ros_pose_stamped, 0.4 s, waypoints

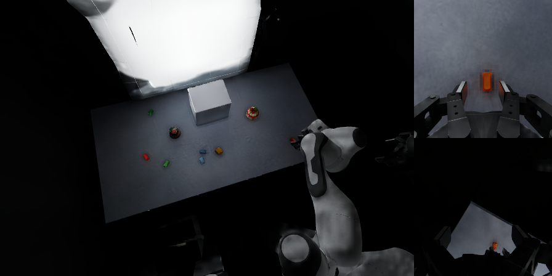R 338 -555 261, 14 9 -99, -53 85 0, 85. L 511 -368 49, 32 13 -94, 36 -93 -1, 45. Camera 356 166 1009, 30 -9 -95, -29 -96 0
right_pose: {position: {x: 0.3384, y: -0.5548, z: 0.2609}, orientation: {x: -0.277, y: 0.957, z: 0.025, w: 0.080}}
right_gripper: {position: 0.0849}
left_pose: {position: {x: 0.5109, y: -0.3679, z: 0.0489}, orientation: {x: -0.968, y: -0.179, z: -0.171, w: 0.037}}
left_gripper: {position: 0.0450}

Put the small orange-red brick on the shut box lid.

left_pose: {position: {x: 0.5208, y: -0.3690, z: 0.0217}, orientation: {x: -0.969, y: -0.177, z: -0.171, w: 0.033}}
